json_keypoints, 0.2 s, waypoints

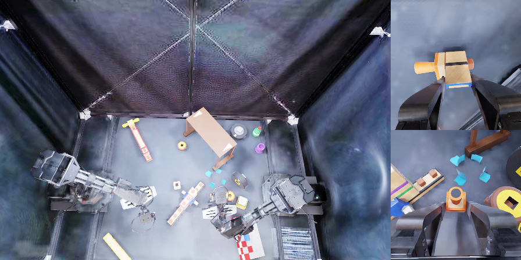R -32 -123 54, 70 14 -70, 16 -99 -3, 31. L -27 229 71, 18 15 -97, -43 90 6, 30. Camera -228 6 1245, 42 -3 -91, 1 -100 3
{"right": {"points": [-116.1, -139.3, 138.0, -36.4, -98.0, 54.4, -28.3, -148.1, 52.7]}, "left": {"points": [-49.0, 210.6, 187.3, -38.2, 251.5, 72.2, -16.4, 206.1, 69.1]}}

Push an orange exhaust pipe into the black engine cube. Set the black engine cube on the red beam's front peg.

{"right": {"points": [-107.3, -123.0, 236.2, -41.4, -46.8, 168.4, -24.6, -79.4, 158.7]}, "left": {"points": [-25.5, 213.0, 203.5, -73.5, 246.4, 97.0, -41.4, 230.6, 84.3]}}
